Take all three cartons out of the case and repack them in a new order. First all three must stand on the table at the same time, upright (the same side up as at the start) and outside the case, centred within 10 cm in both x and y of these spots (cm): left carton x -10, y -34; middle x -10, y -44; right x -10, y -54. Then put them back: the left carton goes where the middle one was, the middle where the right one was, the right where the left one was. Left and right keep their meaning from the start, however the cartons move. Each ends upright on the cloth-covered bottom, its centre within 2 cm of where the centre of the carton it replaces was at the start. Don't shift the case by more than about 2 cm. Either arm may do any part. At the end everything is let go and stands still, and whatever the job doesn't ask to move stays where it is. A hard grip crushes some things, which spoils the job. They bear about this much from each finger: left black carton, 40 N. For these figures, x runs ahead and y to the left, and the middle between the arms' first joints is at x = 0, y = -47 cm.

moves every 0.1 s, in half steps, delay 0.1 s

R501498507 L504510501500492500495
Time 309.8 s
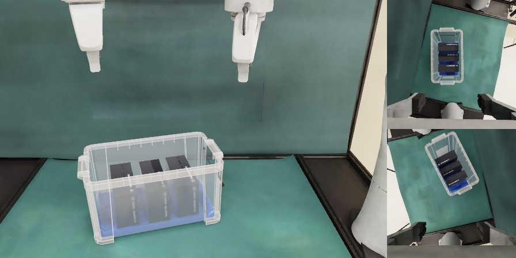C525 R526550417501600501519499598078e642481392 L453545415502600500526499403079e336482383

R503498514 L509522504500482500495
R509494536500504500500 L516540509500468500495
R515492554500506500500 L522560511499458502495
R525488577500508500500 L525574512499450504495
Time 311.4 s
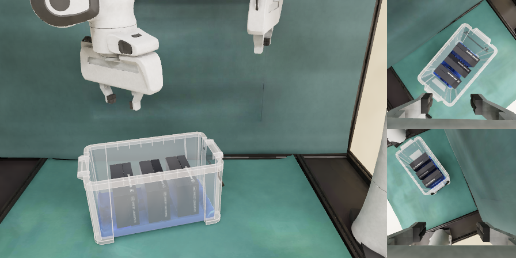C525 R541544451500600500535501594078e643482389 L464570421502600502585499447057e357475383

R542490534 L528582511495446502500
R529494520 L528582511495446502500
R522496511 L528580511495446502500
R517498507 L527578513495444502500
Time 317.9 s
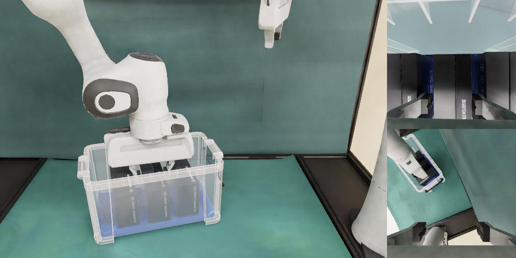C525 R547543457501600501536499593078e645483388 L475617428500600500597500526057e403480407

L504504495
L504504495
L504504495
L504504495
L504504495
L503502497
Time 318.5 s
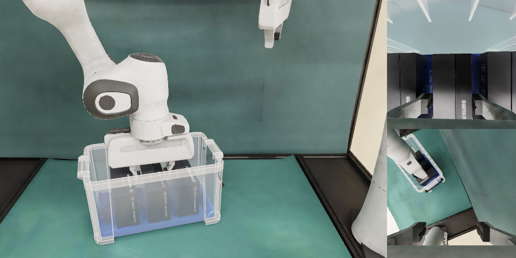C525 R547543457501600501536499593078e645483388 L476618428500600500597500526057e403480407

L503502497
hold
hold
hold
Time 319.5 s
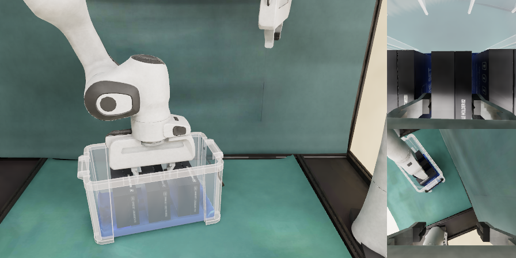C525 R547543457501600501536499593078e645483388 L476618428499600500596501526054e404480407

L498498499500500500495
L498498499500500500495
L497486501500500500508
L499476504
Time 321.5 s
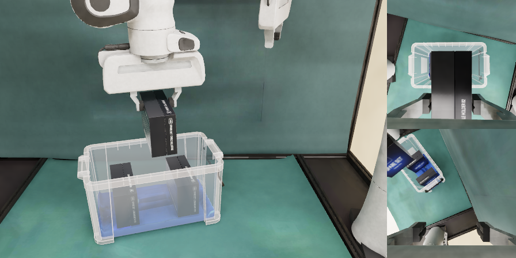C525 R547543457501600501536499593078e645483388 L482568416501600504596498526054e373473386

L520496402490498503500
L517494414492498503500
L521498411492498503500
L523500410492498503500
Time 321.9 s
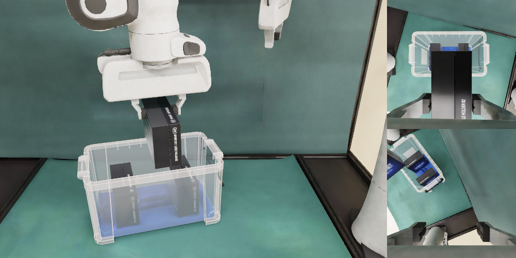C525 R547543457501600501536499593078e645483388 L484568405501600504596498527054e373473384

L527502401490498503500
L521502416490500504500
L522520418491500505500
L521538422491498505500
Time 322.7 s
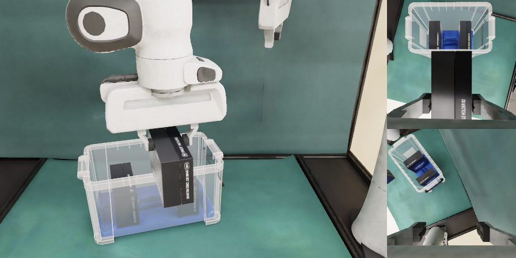C525 R547543457501600501536499593078e645483388 L490575383501600501596499527054e381474385

L509588482
L502578486
L496584490
L494588493
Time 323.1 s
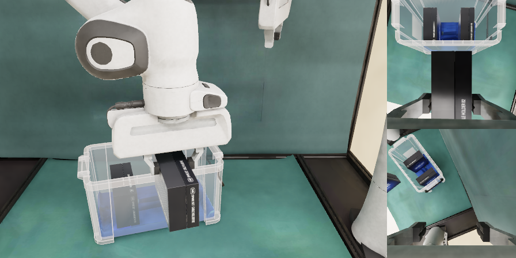C525 R547543457501600501536499593078e645483388 L492585381500600500596499528054e389475389

L491594494
L491578494
L491582494
L493582497
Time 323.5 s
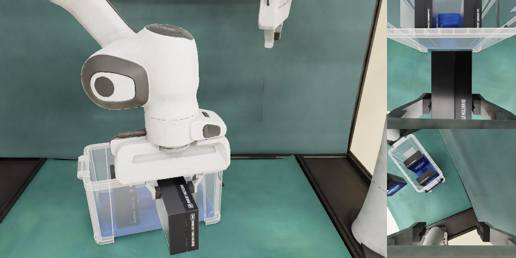C525 R547543457501600501536499593078e645483388 L492598380500600501596500527054e398477392

L494584500
L492568499
L493562497
L493550495
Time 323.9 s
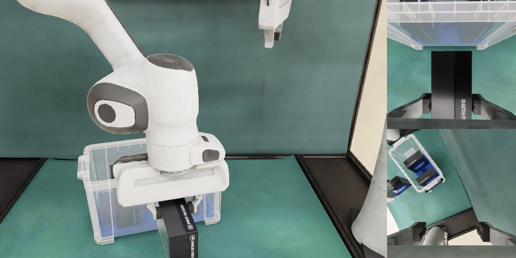C525 R547543457501600501536499593078e645483388 L492609381500600501596500527054e406480396

L495542496
L495536496
L497530497
L499520497
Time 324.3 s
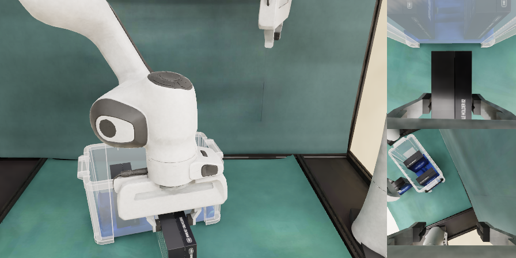C525 R547543457501600501536499593078e645483388 L492615380500600500596500527054e411482398

L499516497
L501516498
L501518498
L501520496
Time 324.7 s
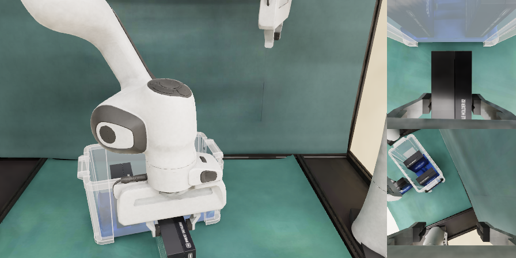C525 R547543457501600501536499593078e645483388 L491618381500600500596500527054e413484399

L501516496
L501512496
L503506497
L503502497
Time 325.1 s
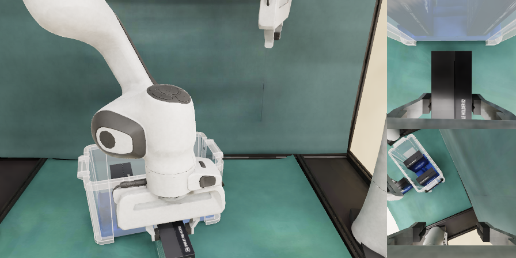C525 R547543457501600501536499593078e645483388 L491621380500600500596500527054e415485399

L505500498
L505498498
L503500497
hold
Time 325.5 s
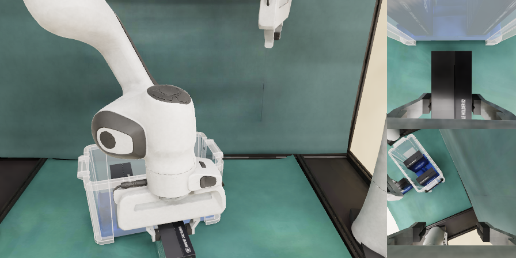C525 R547543457501600501536499593078e645483388 L491620380500600500596500527054e415485399

hold
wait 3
L500506500
L500512500
L500518500
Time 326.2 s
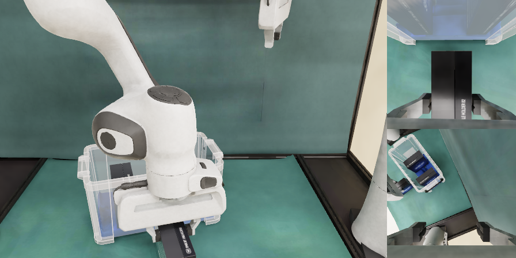C525 R547543457501600501536499593078e645483388 L491621380500600501596500527054e416485399

L500524500
L501518498
L503512499
L503504499498500499524
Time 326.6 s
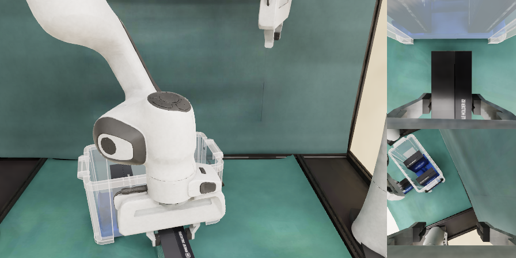C525 R547543457501600501536499593078e645483388 L491624380500600501596500527054e418486399

L501502496498500499524
L501502498498500499515
hold
hold
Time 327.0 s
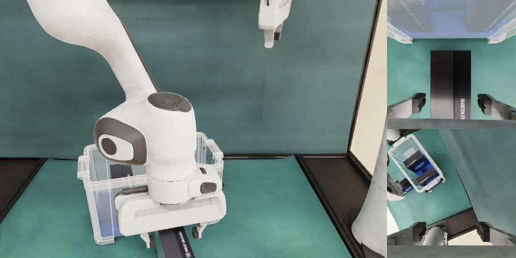C525 R547543457501600501536499593078e645483388 L491624380500600500596500527079e418487399

hold
L500486500
L500472500
L500440500
L496410500
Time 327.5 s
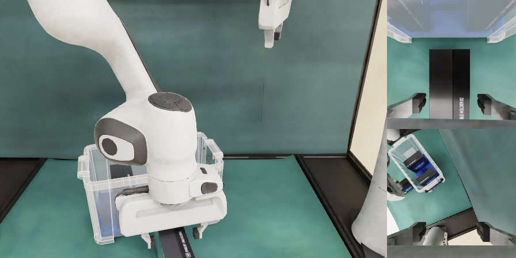C525 R547543457501600501536499593078e645483388 L492624380501600500596499527078e418487399

L491372516503500497500
L487348533505502493500
L481356574506502490500
L473376605507502488500
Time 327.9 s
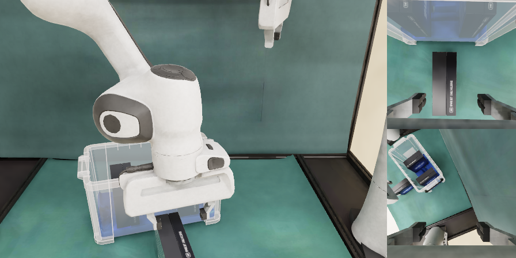C525 R547543457501600501536499593078e645483388 L496609380504600499596496528078e409481397

L464422621508500490500
L460460620507500492500
L464484611505500493500
L469496572
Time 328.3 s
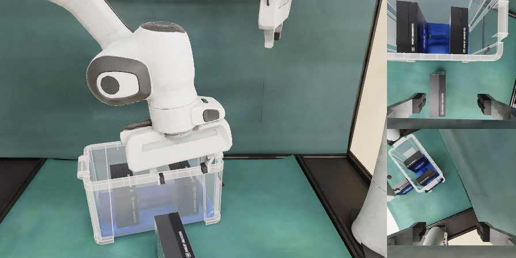C525 R547543457501600501536499593078e645483388 L496596397511599504595489528078e397476395

L475498568500502494500
L478496571501502492500
L478494586502502490500
L479494569500500494500
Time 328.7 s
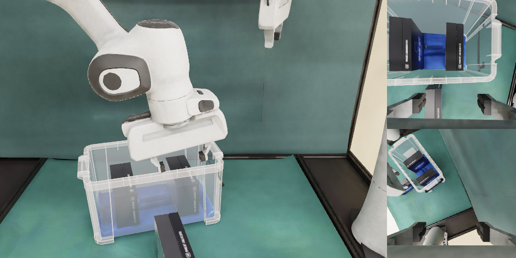C525 R547543457501600501536499593078e645483388 L495596408514599505595485527078e396476396

L477498573500500494500
L481502574499500491500
L483504579500500489500
L484522578500500489500
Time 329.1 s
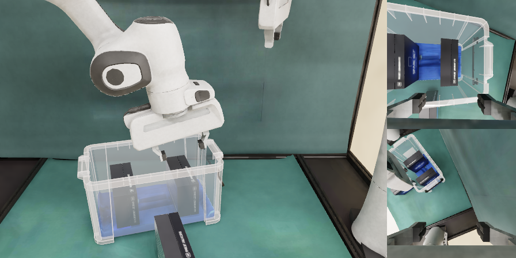C525 R547543457501600501536499593078e645483388 L495596418518598506594481527078e396476398

L484536567502502490500
L485544552501502492500
L487538533
L487536521
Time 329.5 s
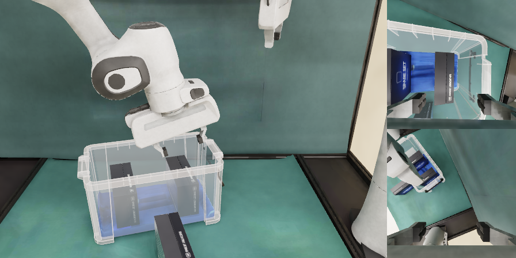C525 R547543457501600501536499593078e645483388 L494599430524597507593475528078e399478403

L488532513501504496500
L489528511
L489526511
L487524510
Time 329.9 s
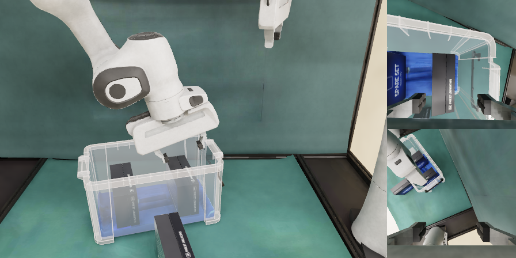C525 R547543457501600501536499593078e645483388 L495604432525596507593474527078e402479406

L486520507501502498500
L487520506
L488520504501500496500
L488516504
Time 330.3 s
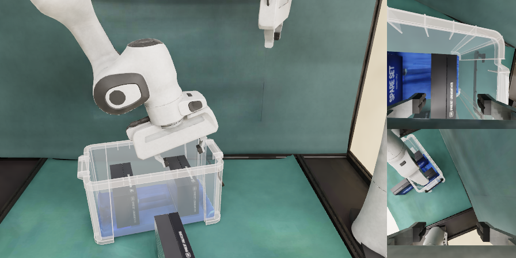C525 R547543457501600501536499593078e645483388 L495607433526596507592473527078e405481407

L487512501
L488506497
L489500496
L489498496
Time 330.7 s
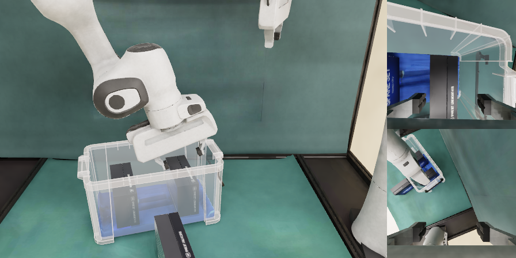C525 R547543457501600501536499593078e645483388 L494610434527596507592472527078e406482409

L489498496
L488498497
L488496497
L492494499
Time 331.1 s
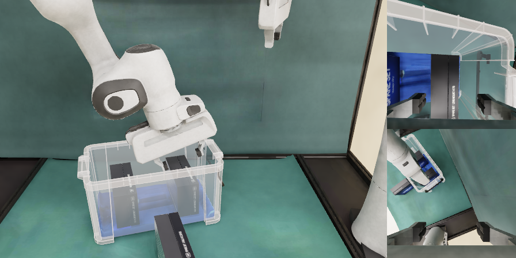C525 R547543457501600501536499593078e645483388 L494610433527596507592472527078e406482408

L494492500
L496492500
L497492501
L498494499
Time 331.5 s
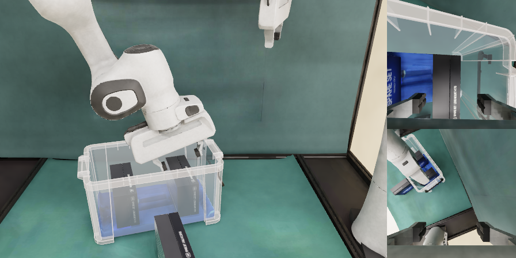C525 R547543457501600501536499593078e645483388 L493610433527596507592472527078e406481408

hold
hold
hold
hold
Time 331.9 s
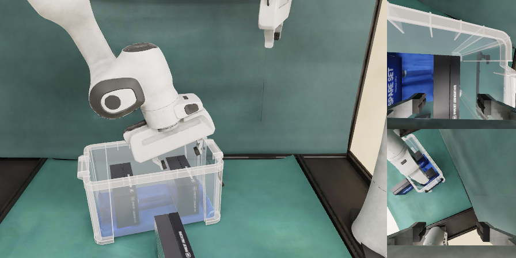C525 R547543457501600501536499593078e645483388 L493609433528596508592471527078e405481408

hold
L500506500
L500508500
L500516500499502502500
L502522501
L504528501
L506536502
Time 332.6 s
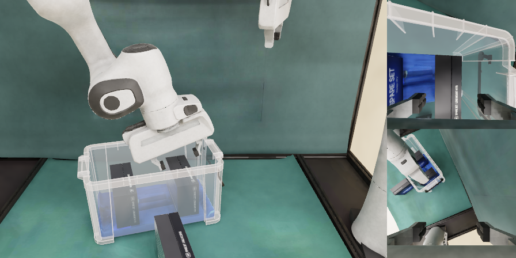C525 R547543457501600501536499593078e645483388 L492610433527596508592472526078e405481408

L508542501
L513544501
L514544502
L516544502
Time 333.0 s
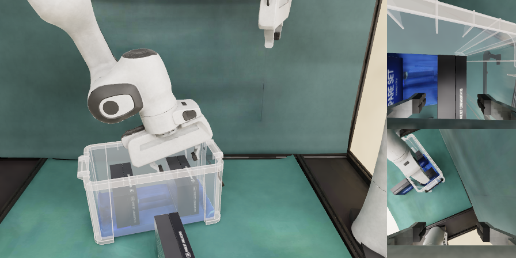C525 R547543457501600501536499593078e645483388 L491612433526596508593473526078e407482408

L518540503
L518536503
L520532504
L521528506
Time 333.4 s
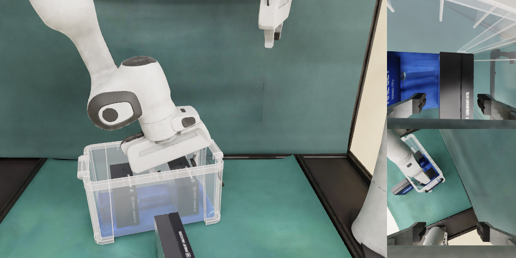C525 R547543457501600501536499593078e645483388 L491617432526596508593473526078e410484409

L521522506
L523520507
L523516507
L523516507
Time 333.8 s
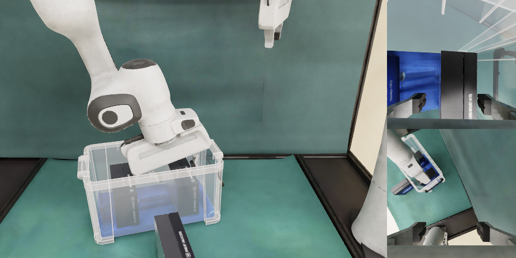C525 R547543457501600501536499593078e645483388 L491618432526596507593473526078e411484410

L521516506
L519516506
L510516502500502500500
L500514500499502504500
L496508499
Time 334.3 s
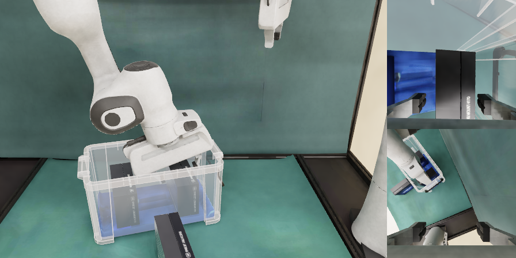C525 R547543457501600501536499593078e645483388 L492619433526596507593473526078e413485410

L490502498
L484498496500500506500
L483498495500500506500
L481496494499500508500
L479496494498500510500
L479494494497500512500
L479492494497500512500
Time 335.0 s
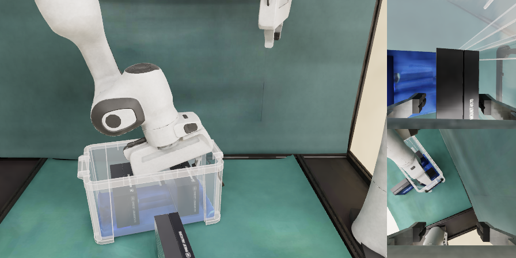C525 R547543457501600501536499593078e645483388 L492620433525596507593474526078e414486411

L479494494498500510500
L480494492496500509500
L480494492497500507495
L480494492497500507495
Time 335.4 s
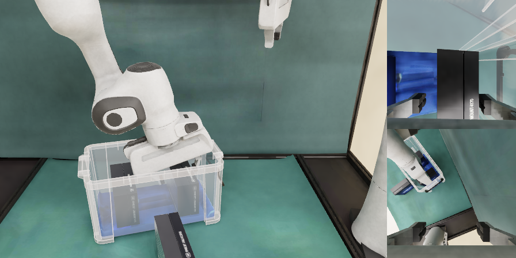C525 R547543457501600501536499593078e645483388 L491620433524597507593475526076e413486410

L481496493497500507495
L483498495499500504495
L486498497499500502495
L488500497500500500495
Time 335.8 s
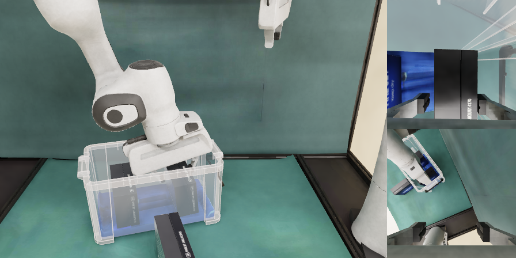C525 R547543457501600501536499593078e645483388 L490620432520598506594479526064e412485410

L496496500501500498495
L503492503501502496495
L505490504501502496495
L507492505501500496495
